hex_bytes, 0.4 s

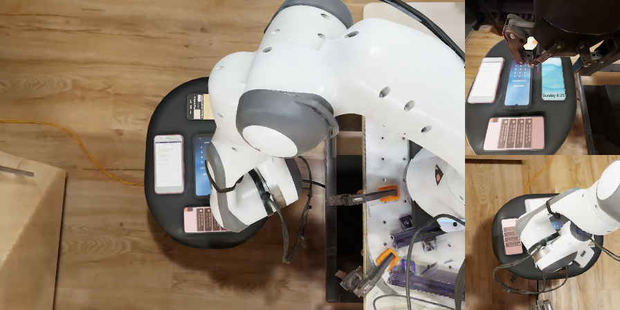R 37 1259 136, 0 100 -1, 100 0 2, 88. Camera 856, 0 99 12, 100 0 0

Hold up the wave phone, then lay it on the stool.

8007F4976800800800002
